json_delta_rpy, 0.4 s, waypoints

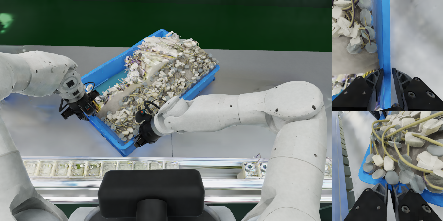R 359 77 71, 2 59 -81, 82 -48 -33, 0. L 457 266 93, 1 -8 -100, -70 72 -6, 18. Camera -5 -6 850, 55 -3 -84, -1 -100 3

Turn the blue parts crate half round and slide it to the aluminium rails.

{"right": {"position": {"x": 9.1, "y": 33.5, "z": 6.3}, "rotation": {"roll": 1.1, "pitch": -1.3, "yaw": -1.9}}, "left": {"position": {"x": -9.6, "y": 42.0, "z": -8.0}, "rotation": {"roll": 2.7, "pitch": 2.0, "yaw": -1.3}, "grip": 0.17}}
